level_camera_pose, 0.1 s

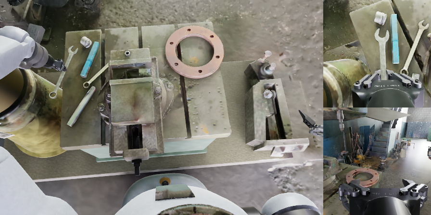R 464 686 247, -43 26 86, 89 -3 45, 102. L -397 867 455, 7 97 25, 97 0 -26, 14. Camera 965, 0 95 32, 100 0 0
R616672312457526586589497545102 L401717364507597525597500474014

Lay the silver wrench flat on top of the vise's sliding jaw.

L409703360508597524595500469000
